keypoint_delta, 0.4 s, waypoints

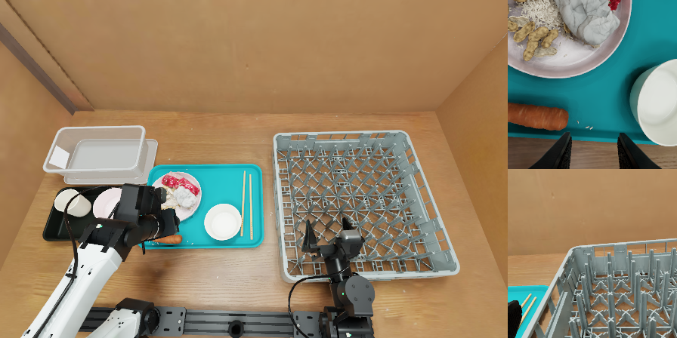R 193 647 184, -10 4 99, 99 11 9, 98. L -230 703 202, 19 92 35, 95 -26 18, 31. Camera 842, 0 88 47, 100 0 0

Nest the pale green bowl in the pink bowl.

R500500500 L566530506511500490500501501
